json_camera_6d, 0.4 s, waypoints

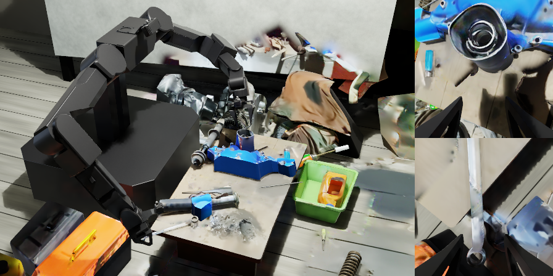R -203 337 1658, 37 69 62, 35 52 -78, 50. L 152 -63 2047, 16 98 9, -97 14 21, 52. Camera 1215, 0 -83 -56
{"right": {"position": [-0.203, 0.337, 1.658], "rotation": [0.861, -0.507, 0.049, 0.350, 0.518, -0.781], "gripper": 0.050}, "left": {"position": [0.152, -0.063, 2.047], "rotation": [-0.192, 0.123, -0.974, -0.968, 0.141, 0.209], "gripper": 0.052}}

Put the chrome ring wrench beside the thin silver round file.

{"right": {"position": [-0.207, 0.339, 1.662], "rotation": [0.863, -0.501, 0.057, 0.354, 0.522, -0.776], "gripper": 0.052}, "left": {"position": [0.317, -0.010, 2.032], "rotation": [0.072, 0.085, -0.994, -0.978, 0.200, -0.053], "gripper": 0.054}}
